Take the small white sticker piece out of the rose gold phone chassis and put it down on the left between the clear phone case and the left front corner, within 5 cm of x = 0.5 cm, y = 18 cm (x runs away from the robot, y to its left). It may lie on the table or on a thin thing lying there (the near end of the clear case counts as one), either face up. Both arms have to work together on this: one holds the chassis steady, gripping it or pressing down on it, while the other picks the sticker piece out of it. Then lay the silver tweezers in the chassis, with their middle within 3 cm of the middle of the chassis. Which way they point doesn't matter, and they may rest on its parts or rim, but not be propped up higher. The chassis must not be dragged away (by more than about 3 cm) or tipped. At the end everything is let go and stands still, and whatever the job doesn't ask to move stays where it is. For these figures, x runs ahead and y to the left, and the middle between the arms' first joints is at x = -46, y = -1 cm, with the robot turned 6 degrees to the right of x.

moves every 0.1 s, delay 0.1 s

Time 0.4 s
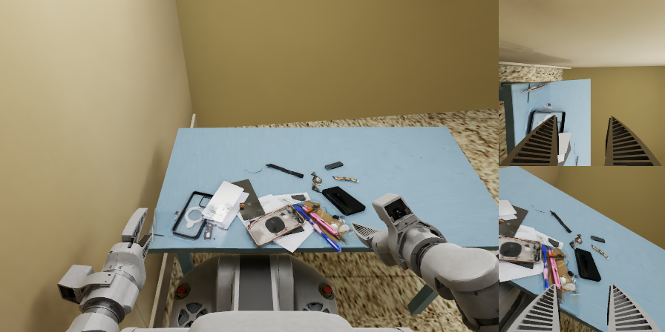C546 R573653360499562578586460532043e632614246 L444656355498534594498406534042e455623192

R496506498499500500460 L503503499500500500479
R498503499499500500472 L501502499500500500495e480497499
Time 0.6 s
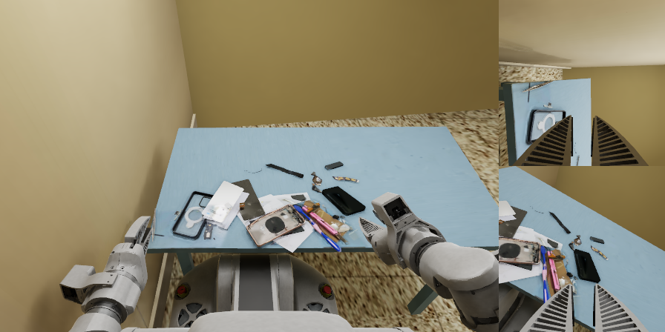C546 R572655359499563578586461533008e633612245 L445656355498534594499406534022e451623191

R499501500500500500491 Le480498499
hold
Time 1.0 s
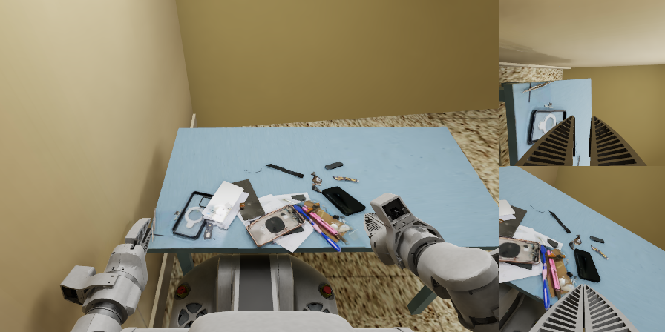C546 R572654360499563578586461533000e633611245 L445656355498534594499406534020e448622191

hold
R497502501500500502500e500501500
R493505506499500505500e499504501
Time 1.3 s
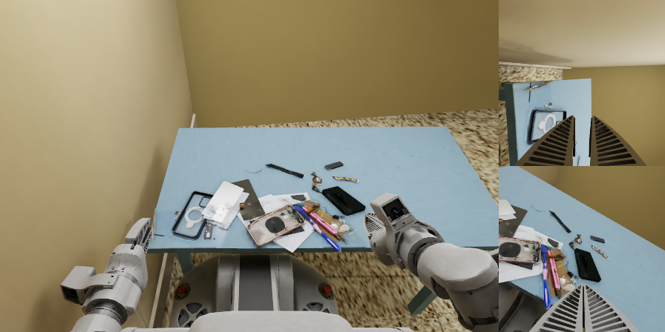C546 R572655360498563578586461533000e633612245 L445656355498534594499406534020e448622191

R487510513499501510500e498507503
R483511523500501513500e497510504
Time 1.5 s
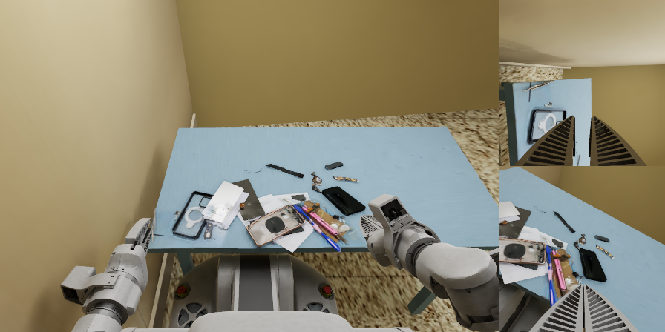C546 R569658361494564576588468534000e633613245 L445656355498534594499406534020e448622191

R478514527499500516500e497512506
R476515531500500517500e496513507
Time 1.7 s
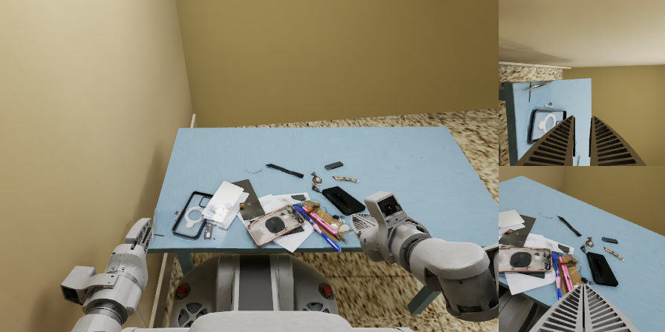C546 R563662365487565575591478534000e632615246 L445657355498534594499406534020e448622191

R475515534501499517500e496514506
R474517533502497517500e495514506
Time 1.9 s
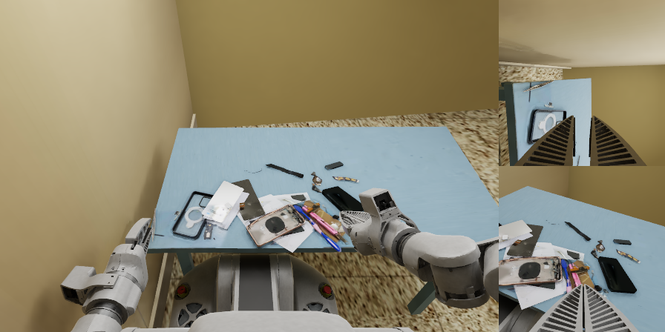C546 R557666371478563575593490536000e631618247 L445657355498534594499406534020e448622191

R475518531503496515500e495513505
R476520526503495513500e496512506
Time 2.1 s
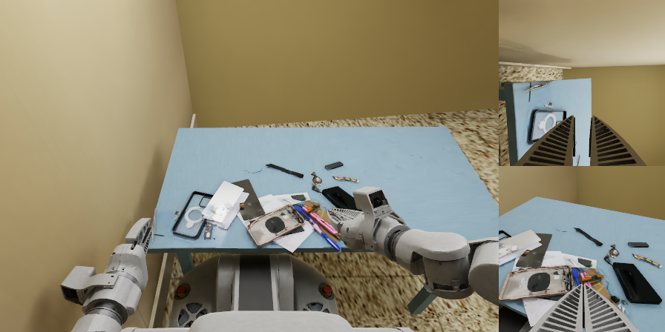C546 R551671376469559574592501539000e630621247 L445656355498534594499406534020e448622191

R477520521503494511500e496511507
R478520514503493509500e497510506
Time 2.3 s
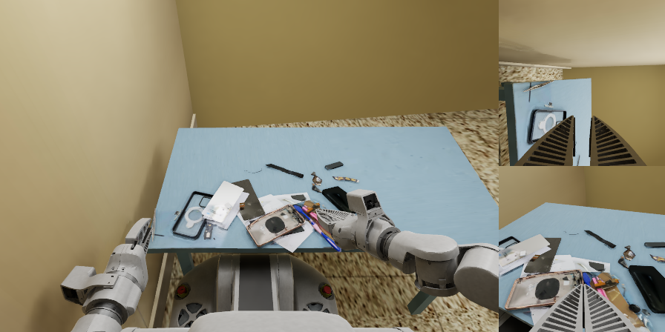C546 R545677379460555573590508543000e629623248 L445656355498534594499406534020e448622191

R480518508503492506500e497508505
R484516504503493504500e498506504
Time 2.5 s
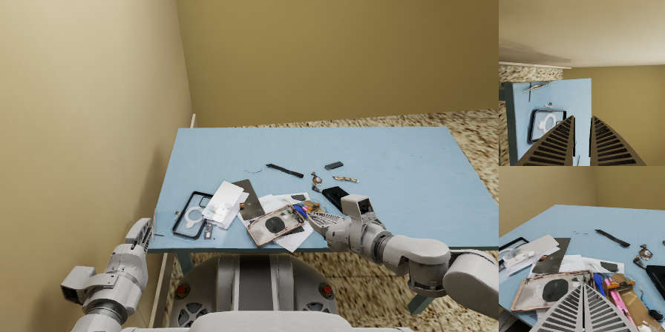C546 R540681379453552571587512549000e628625249 L445657355498534594499406534020e448622191

R489512502503494503500e499504503
R494506502502496502500e499502502
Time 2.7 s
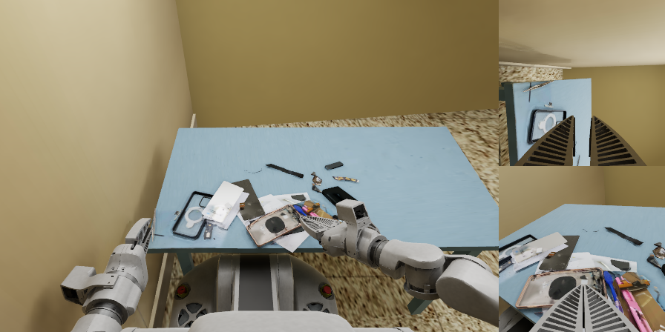C546 R537684379448550570584513553000e628626249 L445657355498534594499406534020e448622191

R499501503e500501502
R501499504
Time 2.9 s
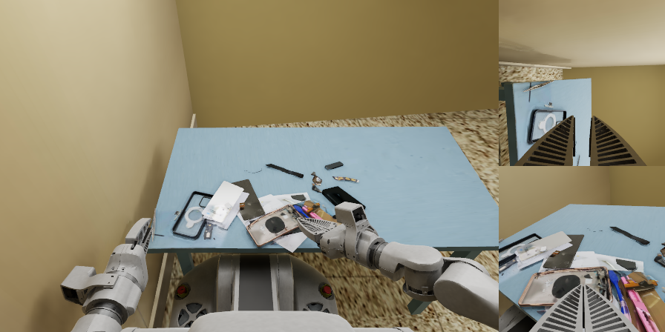C546 R536685379447549569583513554000e628626249 L445657355498534594499406534020e448622191

R501499503
R502499502
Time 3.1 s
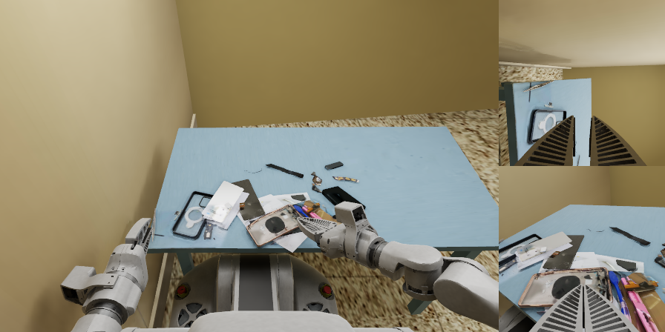C546 R536685379447549569583513554000e628626249 L445657355498534594499406534020e448622191

R502499502
R502499502
R502499502
R501499502
R501499501
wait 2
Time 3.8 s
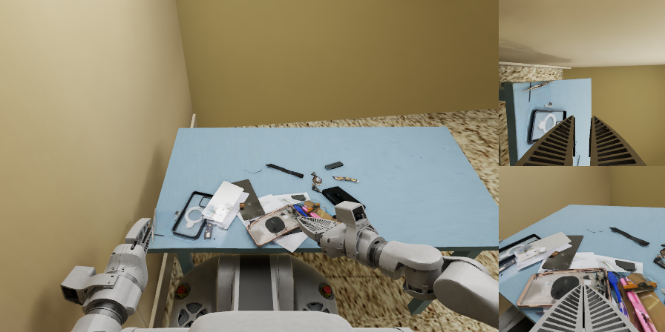C546 R537685379447549569583513554000e628626249 L445656355498534594499406534020e448622191

hold
L504500502500501500500e499503502
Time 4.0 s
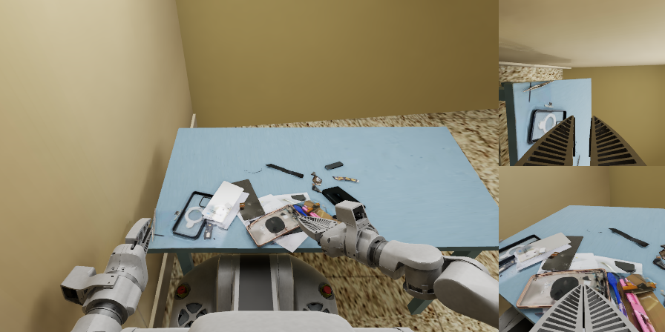C546 R537685379447549569583513554000e628626249 L445656355498534594499406534020e448622191

L514501505500504502500e498508505
L530503509500508504500e497515509
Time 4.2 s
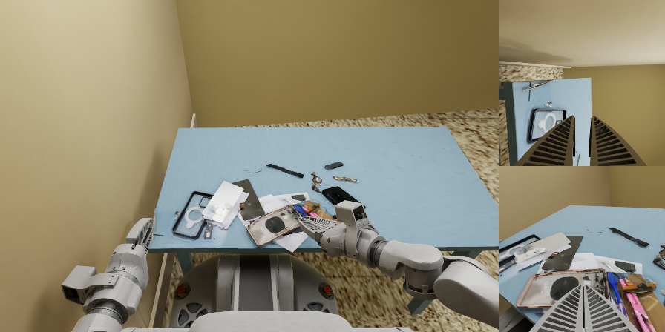C546 R537685379447549569583513554000e628626249 L447657355499534594500406534020e447623192

L546504512500512507500e496521514
L558506514500516510500e494527519
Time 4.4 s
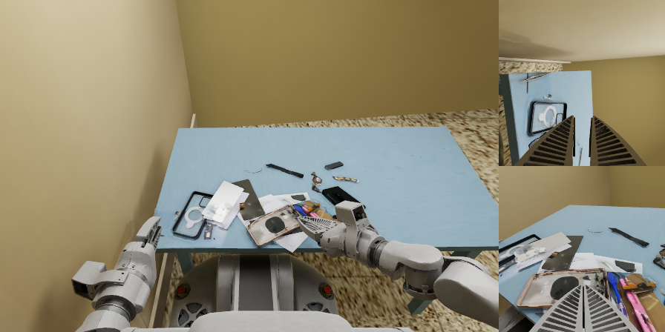C546 R537685379447549569583513554000e628626249 L455658357505535594507406534020e447627194

L567507514501519513500e493531524
L574509513502521516500e493534528
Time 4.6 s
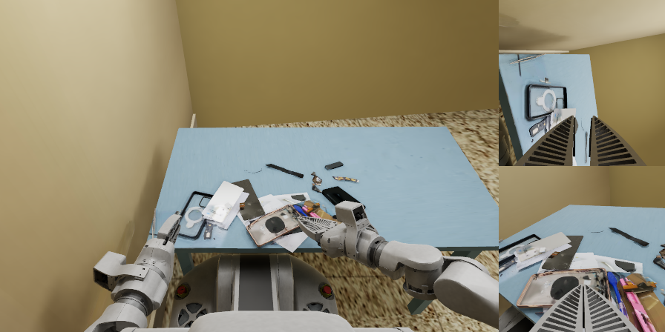C546 R537685379447549569583513554000e628626249 L468660360514536592519407533020e446633198

L577513510502522519500e492535533
L575516506502523522500e492535537
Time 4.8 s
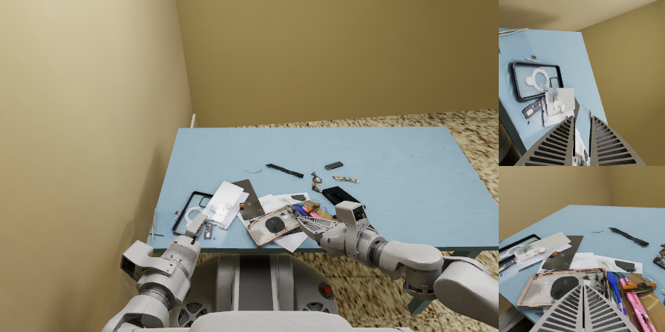C546 R537685379447549569583513554000e628626249 L484663362523537590535411528020e444639204

L569519503502522524500e491534541
L561521501503521527500e492532543
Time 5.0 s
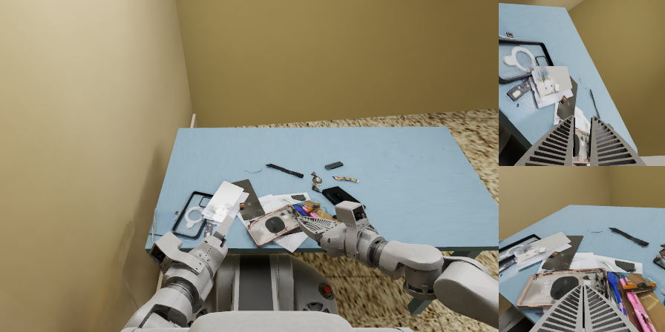C546 R537685379447549569583513554000e628626249 L498667362530541586553418520020e443646212

L549523501504520530500e492529545
L537524502505518531500e492525545
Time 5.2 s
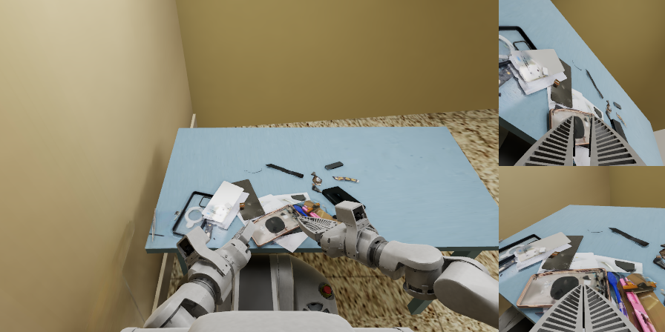C546 R537685379447549569583513554000e628626249 L508672361533546582571430510020e441651220

L524523504506515532500e492521544
L512520506507513532500e493517542
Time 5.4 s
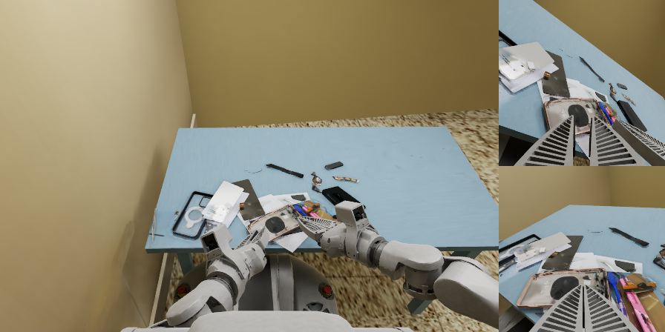C546 R537685379447549569583513554000e628626249 L514677361532550581585448499020e440656229

L502515510508510530500e493514539
L494511512508507527500e493511535
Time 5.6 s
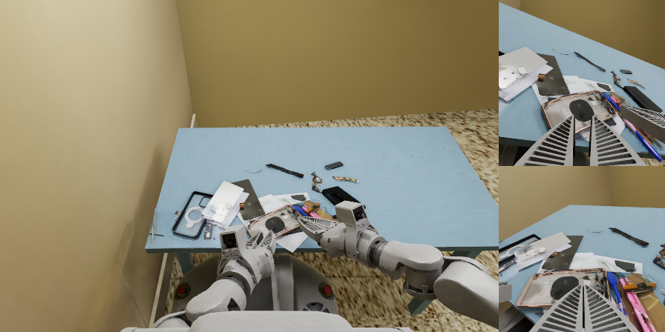C546 R537685379447549569583513554000e628626249 L515681363527552581594467490020e439659236

L490507512507505524500e494508531
L488503512506504520500e496506526
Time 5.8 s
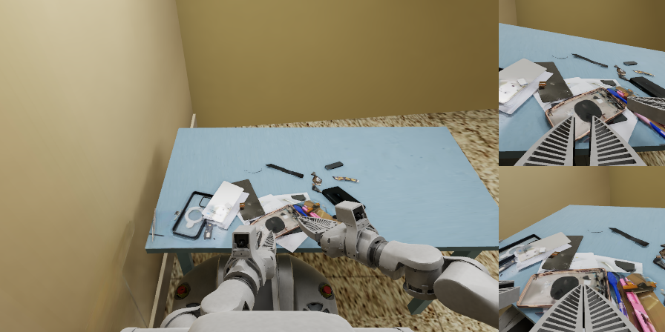C546 R537685379447549569583513554000e628626249 L514683364521552583598484485020e438660242

L488500510505502515500e497504519
L491499507504501510500e498502512
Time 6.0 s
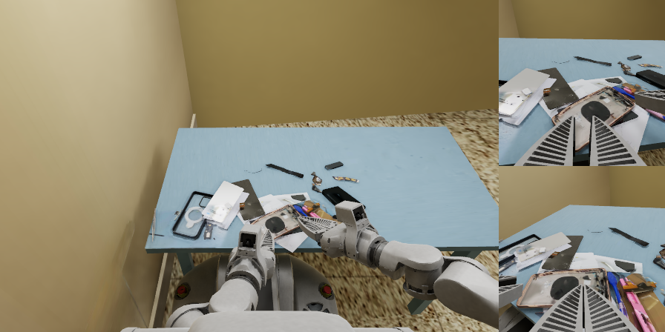C546 R537685379447549569583513554000e628626249 L512683366518551584598494483020e437661246

L495500504502500505500e499501506
L497500502
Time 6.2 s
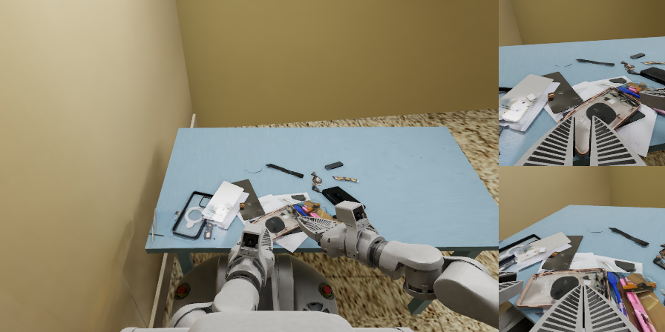C546 R537685379447549569583513554000e628626249 L512683367516551585598498482020e437661247

L498500501
hold
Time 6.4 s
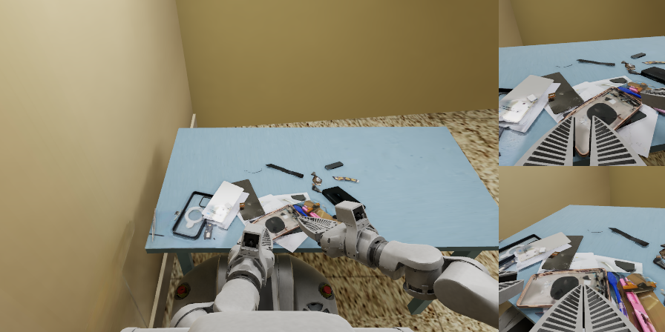C546 R537685379447549569583513554000e628626249 L511683367516551585598499483020e437661247

hold
L498500501
hold
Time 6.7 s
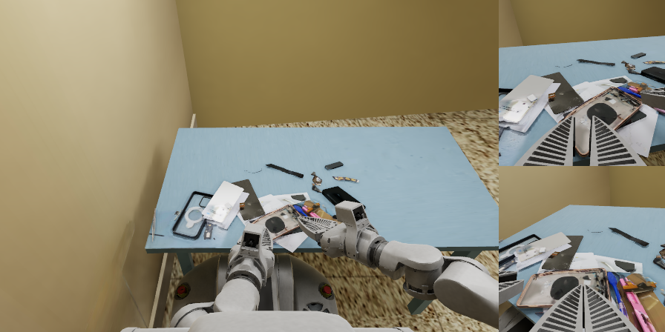C546 R537685379447549569583513554000e628626249 L511683367516551585598499483020e437661247

hold
hold
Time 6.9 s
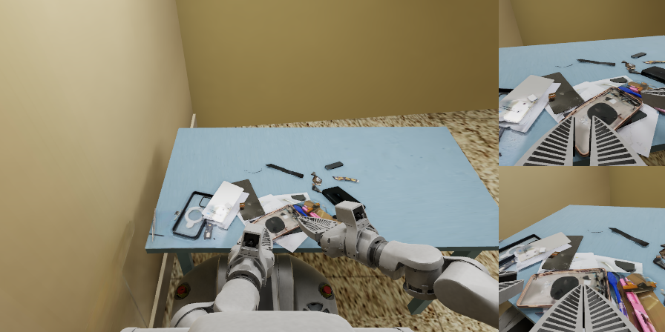C546 R537685379447549569583513554000e628626250 L511683367515551585598499483020e437661248

R496503504 L500502503499500500500
R493506508 L500505507498500500500
R494505513 L501505509497500500500
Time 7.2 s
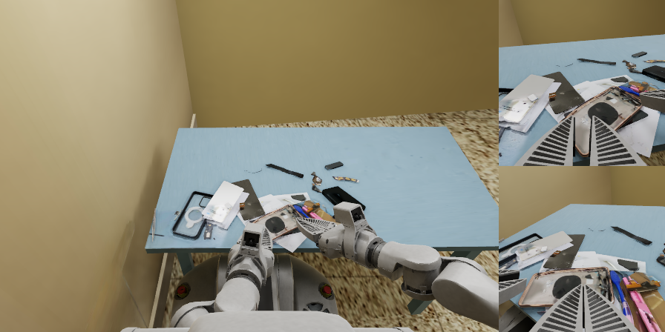C546 R535687379447550568583514554000e628627251 L511684368515552584599499483020e438662249

R495503514e492516509 L503504508
R496503513e491517507 L503503507498499500500
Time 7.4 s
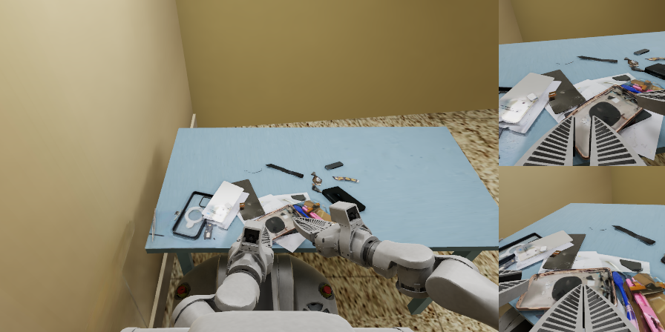C546 R533687382447549569583513555000e626630253 L511685370515553583599499483020e440662250

R496505510 L502504506e512502504
R498503507 L501502505
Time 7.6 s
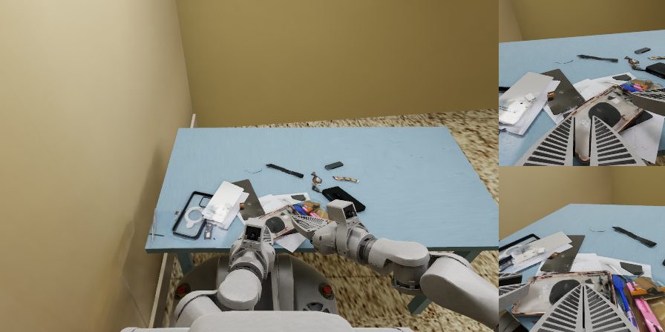C546 R532688383447549569583513554000e625632254 L512686371514554583599499484020e442663251

R498504505 L500503504499500500500
R497506504 L500504505
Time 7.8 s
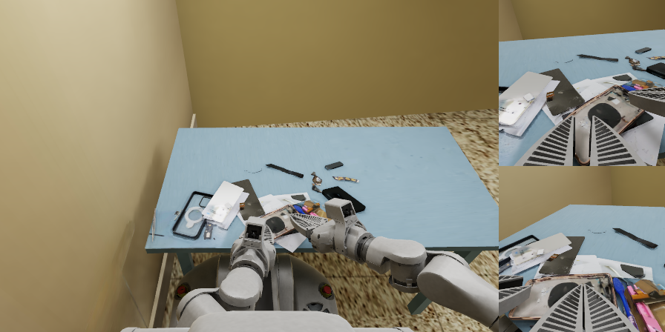C546 R531688384447549569583513555000e624634255 L512686371514555583599499484020e443663252

R498507505 L501503506498500500500
R498506506 L502503505
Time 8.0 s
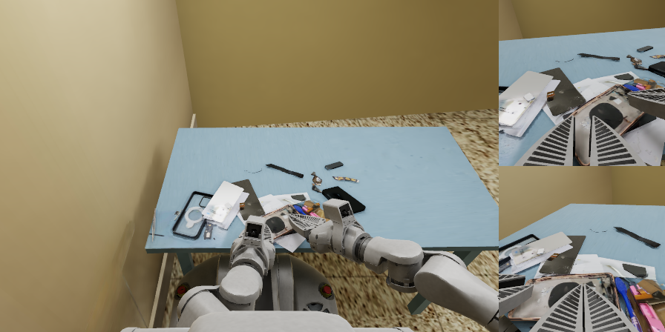C546 R531689385447549569583513555000e623635256 L512687373514556582599500484020e444663253

R498506505 L502502505
R499505505 L502503504499500500500
